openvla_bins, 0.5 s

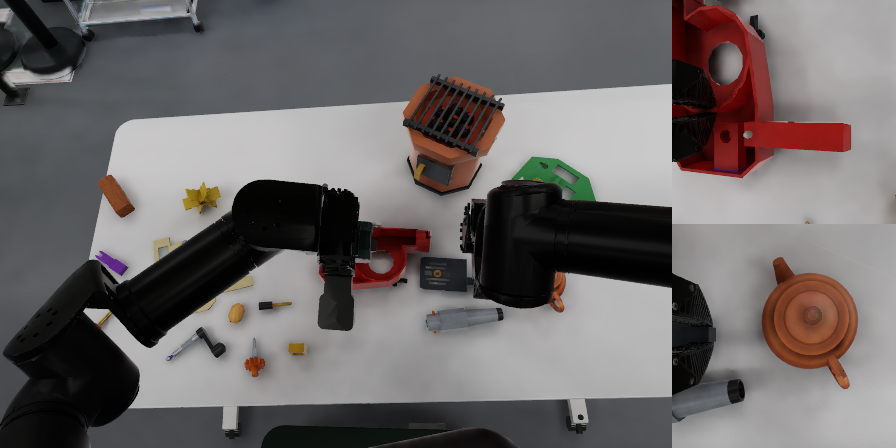R 243 98 852, 12 42 90, -10 91 -41, 14. L 31 50 881, 11 17 98, -99 -6 13, 3. Camera 854, -9 -42 -90

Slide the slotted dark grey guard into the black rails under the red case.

125 119 133 128 128 129 0 128 128 128 128 128 128 0
